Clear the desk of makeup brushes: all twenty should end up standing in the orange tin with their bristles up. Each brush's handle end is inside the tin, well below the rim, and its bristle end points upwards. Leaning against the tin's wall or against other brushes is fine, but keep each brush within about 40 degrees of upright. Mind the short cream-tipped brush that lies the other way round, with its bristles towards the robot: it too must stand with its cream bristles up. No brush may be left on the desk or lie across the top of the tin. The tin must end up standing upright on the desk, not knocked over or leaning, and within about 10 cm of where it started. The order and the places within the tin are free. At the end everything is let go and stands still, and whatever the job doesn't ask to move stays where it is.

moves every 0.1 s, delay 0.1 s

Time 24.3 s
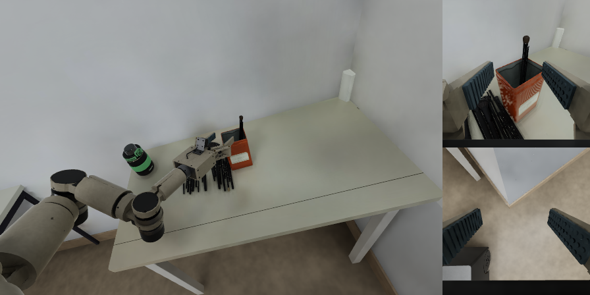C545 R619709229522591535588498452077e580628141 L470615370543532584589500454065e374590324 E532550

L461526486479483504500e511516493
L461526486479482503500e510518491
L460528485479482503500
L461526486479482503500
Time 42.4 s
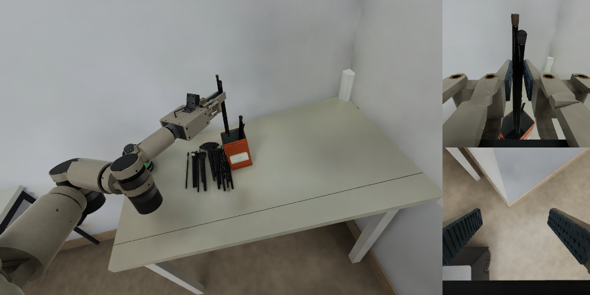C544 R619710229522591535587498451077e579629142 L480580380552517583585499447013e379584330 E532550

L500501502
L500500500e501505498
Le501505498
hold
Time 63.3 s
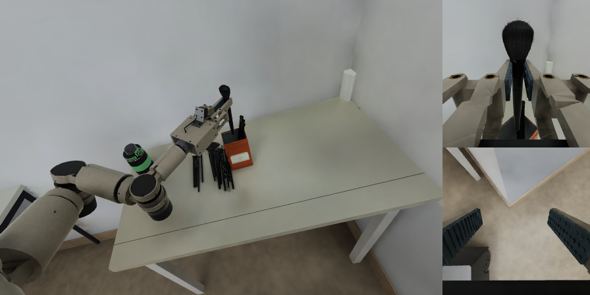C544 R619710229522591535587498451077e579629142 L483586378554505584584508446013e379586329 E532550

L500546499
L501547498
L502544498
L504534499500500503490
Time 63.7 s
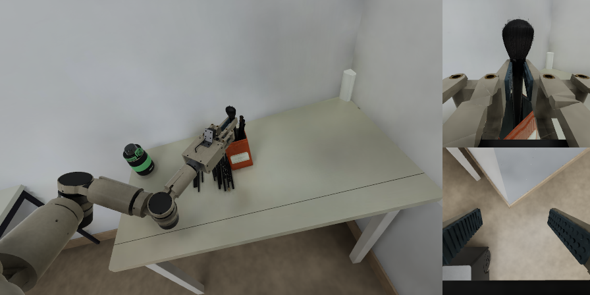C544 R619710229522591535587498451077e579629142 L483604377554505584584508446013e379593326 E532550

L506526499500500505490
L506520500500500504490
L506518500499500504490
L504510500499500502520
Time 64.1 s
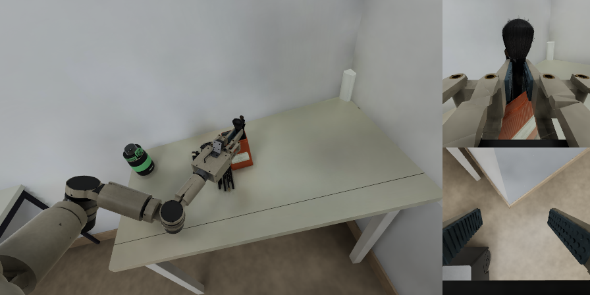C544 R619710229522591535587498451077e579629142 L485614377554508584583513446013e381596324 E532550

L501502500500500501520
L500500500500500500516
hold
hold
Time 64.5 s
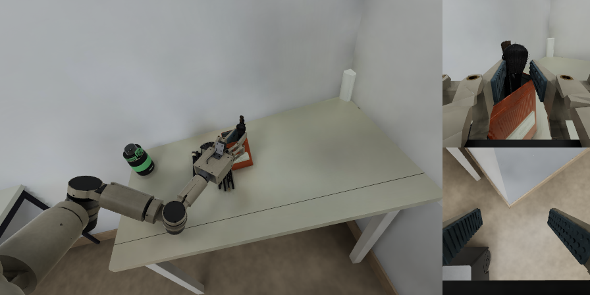C544 R619710229522591535587498451077e579629142 L486617377553509584583514446031e382596324 E532550

hold
hold
L493496488
L486492477
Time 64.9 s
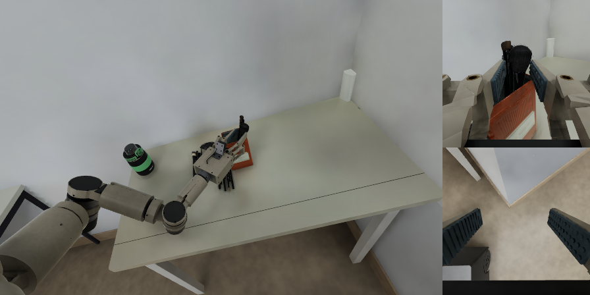C544 R619710229522591535587498451077e579629142 L486616376553509584583514446031e382596324 E532550

L474500473492493501540
L463508472483487502540
L463519481476483501532
L464528492471479501514
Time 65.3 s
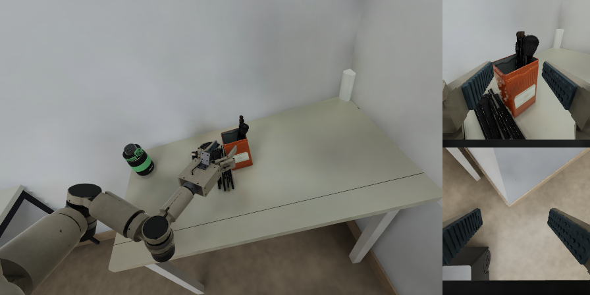C544 R619710230522591535587498451077e579629142 L472618366540525588590507457066e382600321 E532550

L466529494470478502500
L467529495470479502500e524509495
L466528495470478502500e520507495
L466529494470478502500
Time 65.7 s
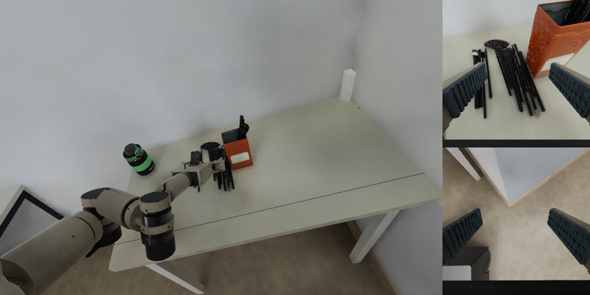C544 R619710229522591535587498451077e579629142 L456632364509565575599498489074e391604320 E532550

L476520497478484500500
L483513498486488500500
L491506499493494501500
hold
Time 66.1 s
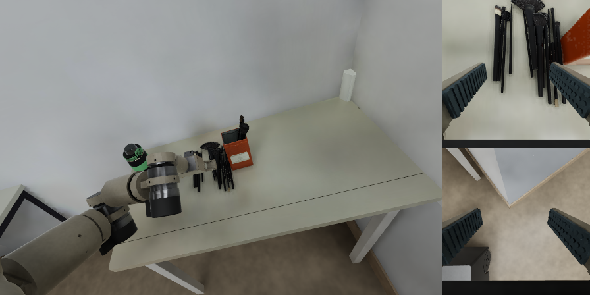C544 R619710229522591535587498451077e579629142 L446640362494585553599500512074e395604320 E532550

hold
hold
hold
L497505496492501499460
L493510491483501498460
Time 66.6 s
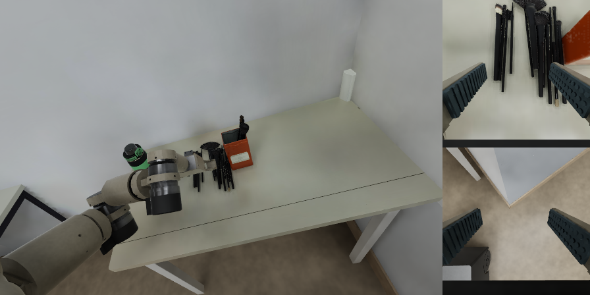C544 R619710229522591535587498451077e579629142 L446640362493585552599500512074e396603320 E532550

L488515485471501496460
L484520480461502495468
L489520487472501496482
L495519495487500498492
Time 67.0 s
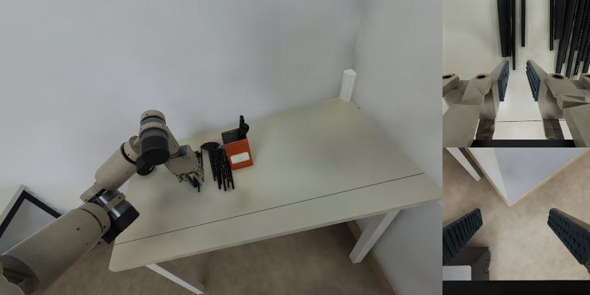C544 R619710229522591535587498451077e579629142 L441648355499600508600500509019e392600323 E532550

L497511497495500500500
L499502499
hold
hold
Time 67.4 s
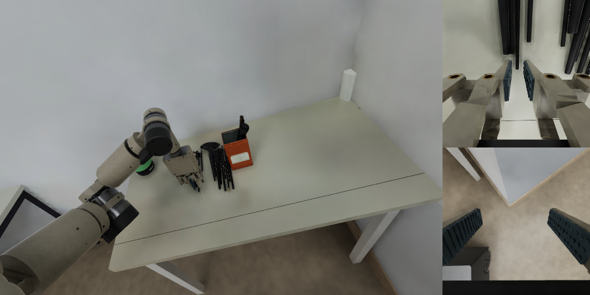C544 R619710229522591535587498451077e579629142 L439652354500600500600500509015e391600323 E532550

L500504500
L500508500
L499508500
L499506500
L500504500
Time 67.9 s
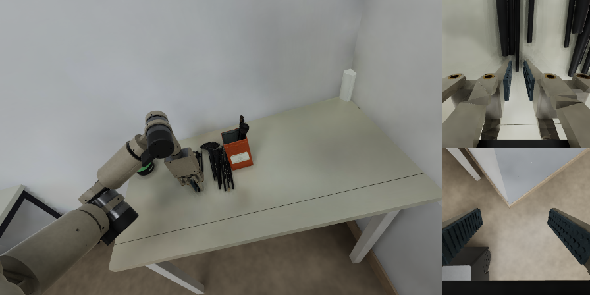C544 R619710229522591535587498451077e579629142 L440654354500600500600500509015e391601322 E532550

L500504499
L500502499500500500485
L500501500500500500485
L500500500500500500493
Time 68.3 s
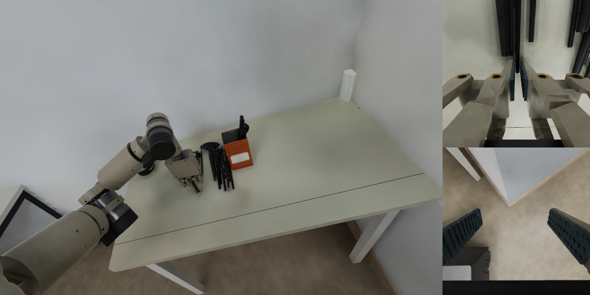C544 R619710229522591535587498451077e579629142 L439656354500600500600500509005e391602322 E532550

hold
L502498487
L503496475
L504498458
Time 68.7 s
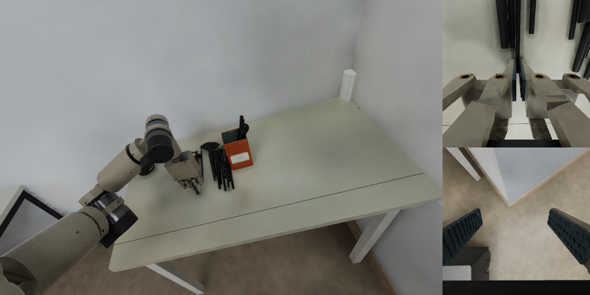C544 R619710229522591535587498451077e579629142 L440655350500600500600500509003e391603321 E532550

L505500444
L506501442
L506501445e501512487
L504501462e498505494
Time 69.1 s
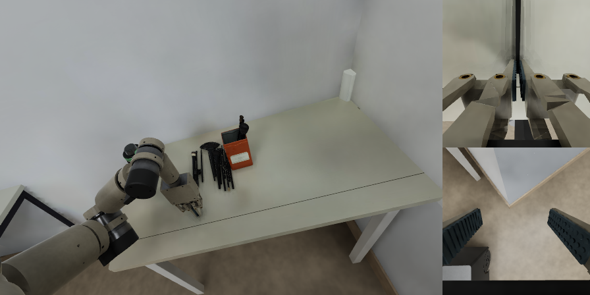C544 R619710229522591535587498451077e579629142 L442654327500600500600500510003e391610314 E532550

L501502480
L501501491500500500517
L500500497499500500517
L499496511500500500513
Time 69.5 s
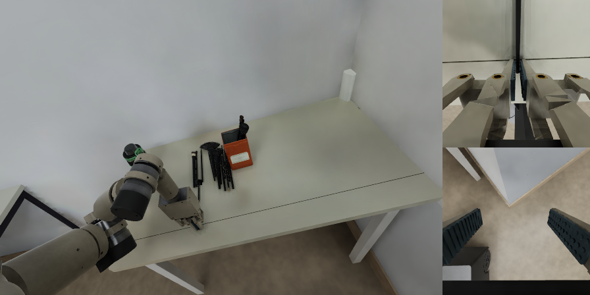C544 R619710229522591535587498451077e579629142 L443655319500600500600500509011e391611313 E532550

L498491522e494485516
L496493544e489477522
L493497563
L494499551
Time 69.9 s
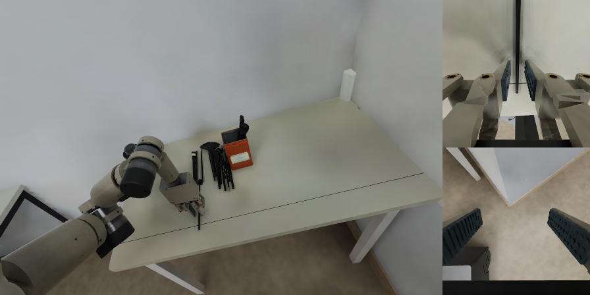C544 R619710229522591535587498451077e579629142 L441653333500600500600500508018e389606318 E532550

L496499534
L498499516
L500499504
hold
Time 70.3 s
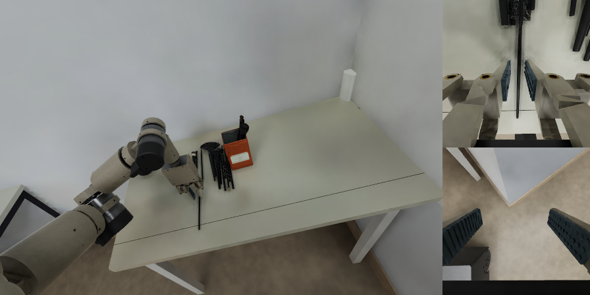C544 R619710229522591535587498451077e579629142 L440653345500600500600500509018e388601323 E532550

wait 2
L500501510
L500503520
L500504518
L500505512
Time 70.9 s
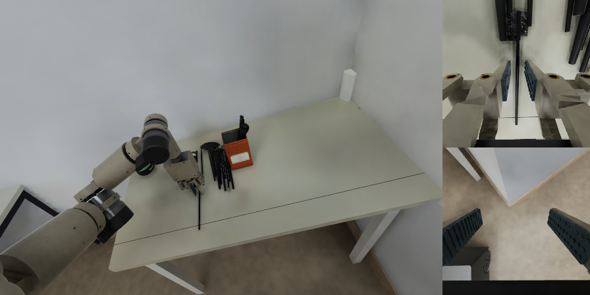C544 R619710229522591535587498451077e579629142 L440654350500600500600500509018e388599324 E532550

L500505505
L500505501
L499503500499500500481
L499501500499500500481
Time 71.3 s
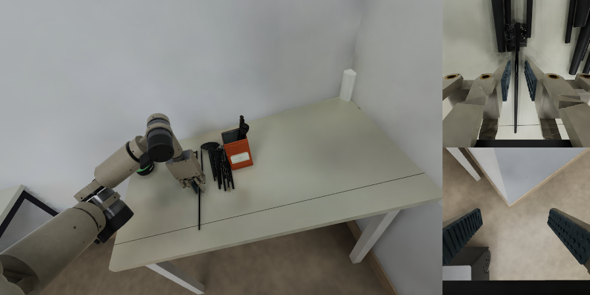C544 R619710229522591535587498451077e579629142 L440655352500600500600500509018e388599324 E532550

L500500500500500500490
hold
L500487499
L500475498
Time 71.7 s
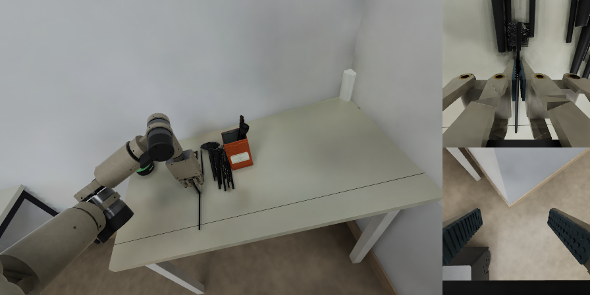C544 R619710229522591535587498451077e579629142 L440655352500600500600500509004e389598324 E532550

L506456504507502500497
L511442508513503500497
L515440512517504499497
L517441515520505499497e513468516
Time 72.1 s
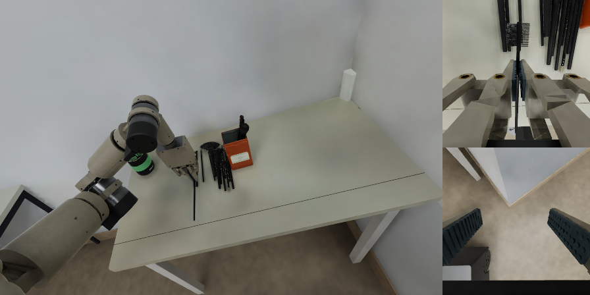C544 R619710229522591535587498451077e579629142 L443635354500599513600499506004e393591329 E532550

L518442515522505500497e512464516
L517442516522505500497
L520445516523507498497
L523448517525509497497
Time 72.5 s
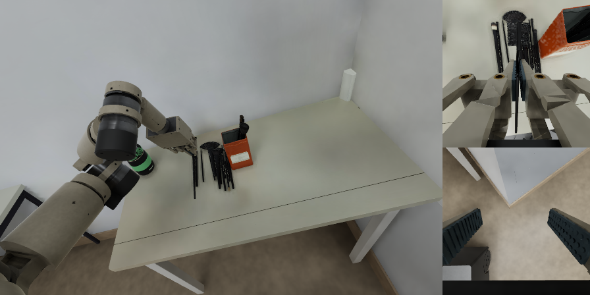C544 R619710229522591535587498451077e579629142 L450610361503590544600498497004e399579334 E532550

L526455518527511495497e498479505
L529460519528513494497e489488504
L529468520529515493497
L532475520529517492497
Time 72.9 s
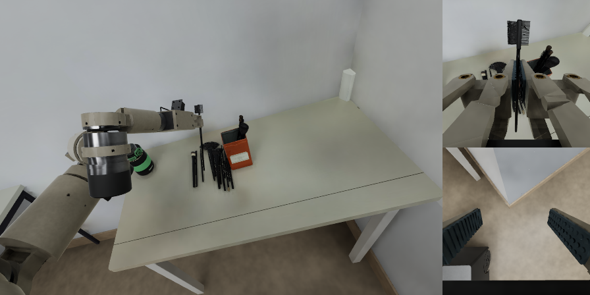C544 R619710229522591535587498451077e579629142 L463591369521563575597494477004e397573335 E532550

L531482519529518492497
L531486519530518491497e452535481
L522494514522513494497
L513498510514509497497
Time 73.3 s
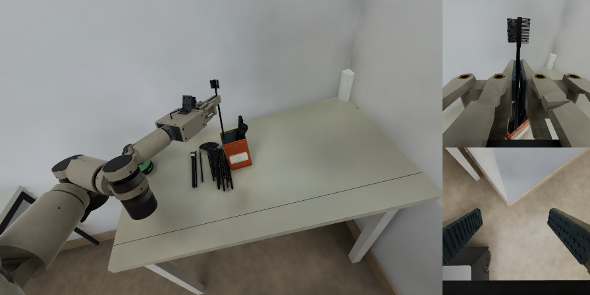C544 R619710230522591535587498451077e579629142 L477581377549522585587497450004e381583331 E532550

L506499506507504498497
L499502502e498506497
hold
hold
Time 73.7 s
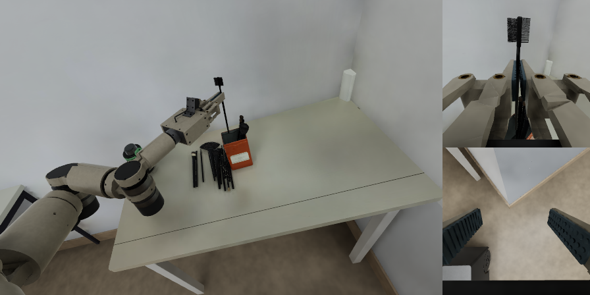C544 R619710229522591535587498451077e579629142 L479581379554513583584500446004e376586329 E532550

hold
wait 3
L501510499
L501520499
L500532499
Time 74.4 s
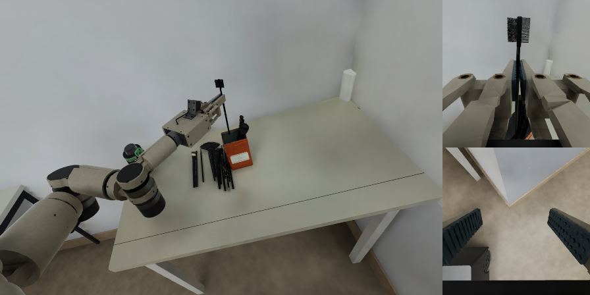C544 R619710229522591535587498451077e579629142 L480584379554512583584500446004e376588328 E532550

L500540498
L500543497
L500543497e495520485
L500538499498500501496e497516488
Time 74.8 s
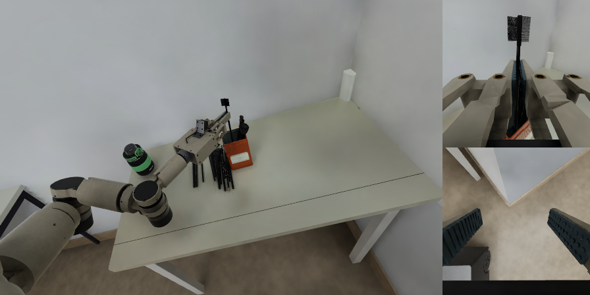C544 R619710229522591535587498451077e579629142 L480600378554512583584500446004e374594323 E532550

L501533501
L503525503498500502496
L503521504496500503496
L503517504497500502496
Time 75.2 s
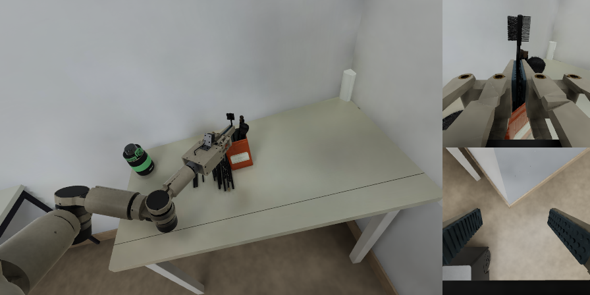C544 R619710229522591535587498451077e579629142 L481613379553517583584500446004e374598320 E532550

L503515504497500502496
L501508502498500501520
L500501501500500500520
L500500500500500500515
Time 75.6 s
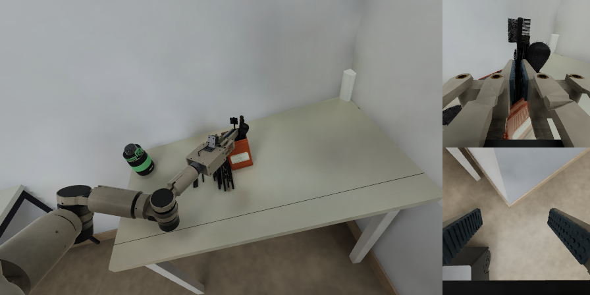C544 R619710229522591535587498451077e579629142 L481618380553521582584500446013e375599321 E532550

hold
hold
hold
hold
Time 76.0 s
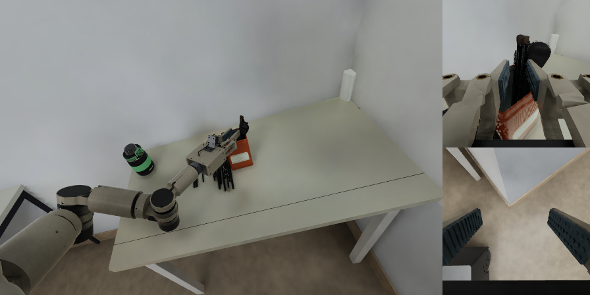C544 R619710229522591535587498451077e579629142 L481618380553521582584500446022e375599320 E532550

L495496491
L489491482
L478494472494495501540
L469499465488491502540
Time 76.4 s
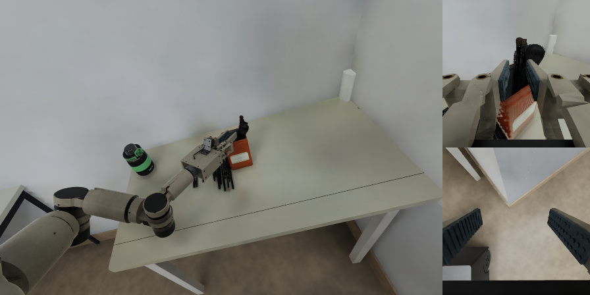C544 R619710229522591535587498451077e579629142 L477616375551522583585500447027e374599319 E532550

L471515473481485504540
L474529483475480506523
L478531485473479505511
L478530486474479505500e545512494
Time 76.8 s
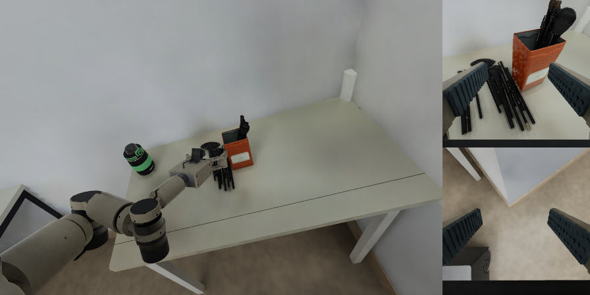C545 R619709229522591535587498452077e579628141 L462624363526552582596494474073e383604316 E532550

L478529486474479505500e540510493
L477531485474479505500
L484521489481485503500
L490513493488490502500
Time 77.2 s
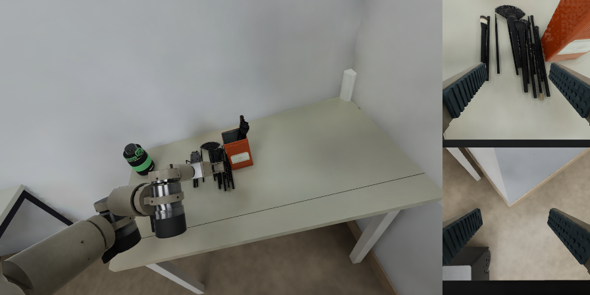C544 R619710229522591535587498451077e579629142 L453637359498580559600498505074e400607317 E532550

L495506497494495501500
hold
hold
hold
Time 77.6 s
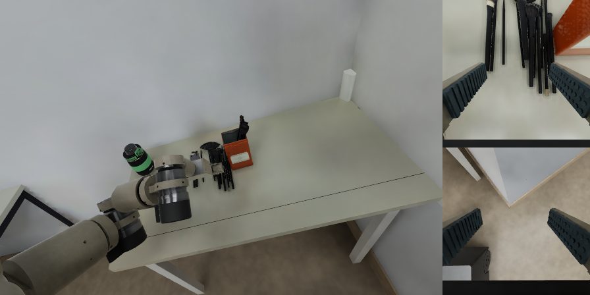C544 R619710229522591535587498451077e579629142 L451640358494585552599500512074e402607317 E532550

hold
L498502509498500500460
L495504517495499499460
L489506533491499499460
L485509546488499498468
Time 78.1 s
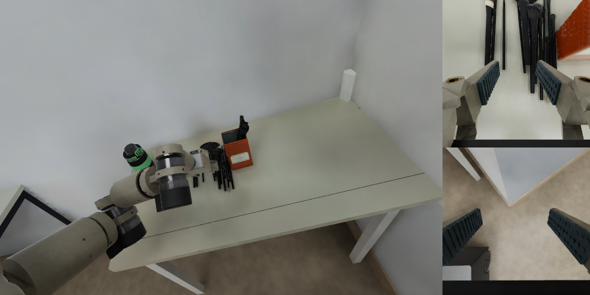C544 R619710229522591535587498451077e579629142 L450641361494587549599500512047e401605318 E532550

L483509551487499498482
L483509551486499498492
L483508550486498498500
L484507549487498498500
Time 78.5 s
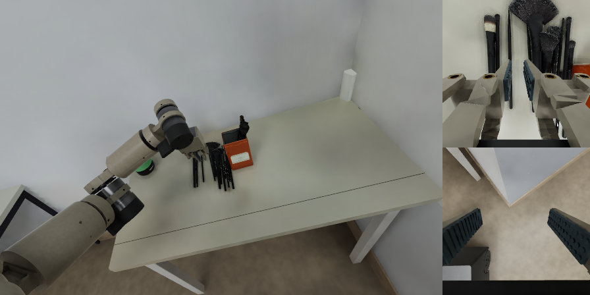C544 R619710229522591535587498451077e579629142 L443647385497596527599500512015e398594327 E532550

L490510530492499499500
L496513512497499500500
L499509504
hold
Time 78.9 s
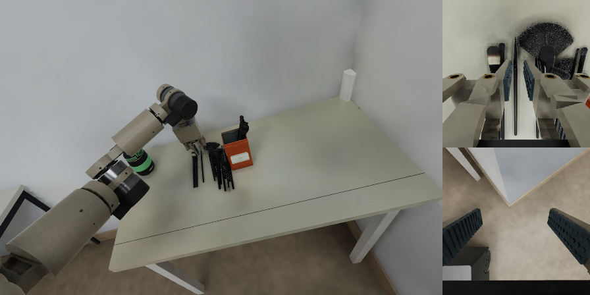C544 R619710229522591535587498451077e579629142 L439651396497598517599500514015e404585331 E532550

hold
hold
L500504500
L500508500
L500507499
